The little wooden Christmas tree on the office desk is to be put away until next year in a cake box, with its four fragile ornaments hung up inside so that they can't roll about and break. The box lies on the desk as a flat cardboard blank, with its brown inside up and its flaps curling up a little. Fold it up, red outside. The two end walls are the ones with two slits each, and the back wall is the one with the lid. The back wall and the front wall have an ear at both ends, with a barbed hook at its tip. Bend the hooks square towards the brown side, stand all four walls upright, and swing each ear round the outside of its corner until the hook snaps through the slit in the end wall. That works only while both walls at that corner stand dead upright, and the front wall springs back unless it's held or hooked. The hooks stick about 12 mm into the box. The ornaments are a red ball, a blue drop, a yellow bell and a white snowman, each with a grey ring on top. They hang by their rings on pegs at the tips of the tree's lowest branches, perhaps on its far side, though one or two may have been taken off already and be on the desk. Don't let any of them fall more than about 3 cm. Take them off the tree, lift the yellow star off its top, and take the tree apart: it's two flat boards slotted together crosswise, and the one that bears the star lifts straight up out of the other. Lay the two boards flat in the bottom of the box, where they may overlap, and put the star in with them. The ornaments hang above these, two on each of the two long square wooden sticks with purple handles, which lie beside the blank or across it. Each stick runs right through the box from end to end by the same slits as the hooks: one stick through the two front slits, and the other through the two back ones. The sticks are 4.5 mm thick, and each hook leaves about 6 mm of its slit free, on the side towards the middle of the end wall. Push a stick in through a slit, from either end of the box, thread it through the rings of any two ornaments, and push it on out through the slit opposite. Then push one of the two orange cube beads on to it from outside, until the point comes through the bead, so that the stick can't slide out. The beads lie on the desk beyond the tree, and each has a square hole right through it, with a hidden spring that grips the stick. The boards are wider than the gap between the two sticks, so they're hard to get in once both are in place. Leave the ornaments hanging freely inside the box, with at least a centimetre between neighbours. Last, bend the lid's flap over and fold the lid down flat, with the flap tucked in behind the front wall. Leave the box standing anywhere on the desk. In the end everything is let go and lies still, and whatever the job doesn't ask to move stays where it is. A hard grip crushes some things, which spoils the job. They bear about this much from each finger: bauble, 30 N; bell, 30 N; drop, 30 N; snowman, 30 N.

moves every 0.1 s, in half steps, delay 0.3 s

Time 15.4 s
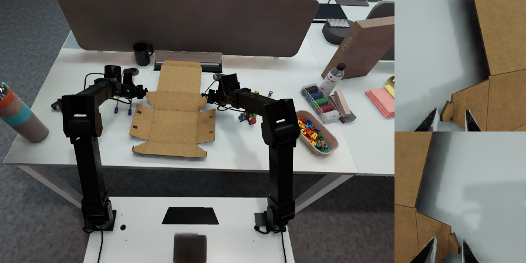C557 R521708433460570559591539515011 L444707438547570554588461473012

R500500500499508488500 L500498500501492514500
R500500500499516476500 L500496500501486524500
R500500500498520468498 L502496499502482532499
R500500500497520467498 L502496499503482533499
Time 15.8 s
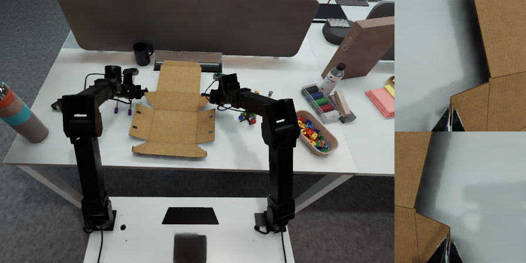C557 R521707433461571559591538514003 L444708438545570555589462475002

R502500499497520467498 L502496499502480534499
R503502498497520467498 L503496500502482534499
R503502498497520467498 L503494498502482532499
R503500498497520467498 L503494498502482532499
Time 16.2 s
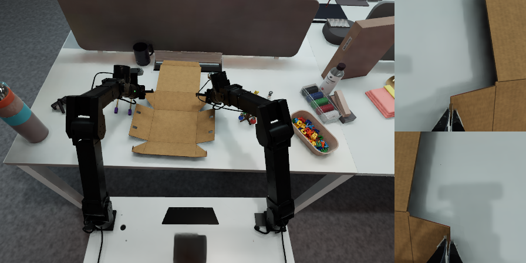C557 R520707434484577561598517504003 L444708438523577560597483485002

R503498495497522467498 L502492496502480532499
R503498495497522467498 L503490498502482534499
R504498492497522467498 L503494498500482533499
R504498489497522467498 L503498495500482533499
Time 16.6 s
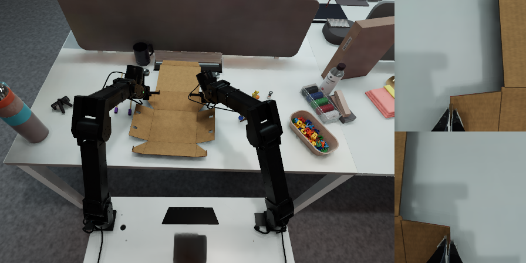C557 R519707434508579561600496493003 L444707438499578562600504497002

R505498491498516478514 L503500495501488520514
R507500492498508491513 L503500495499494508514
R508498497500504497510 L500498500500498500510
R509498498 L494498499
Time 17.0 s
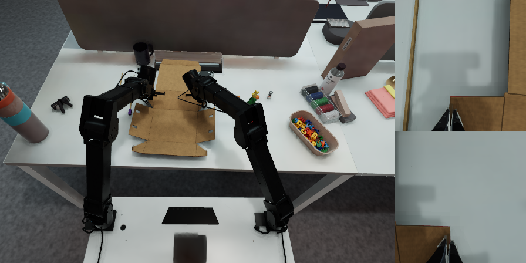C557 R519707433527576558596478484004 L445706438480576562597522505003

R509498498 L494500499
R509498498 L494500499
R509500498 L494500499
R504500499 L494500499
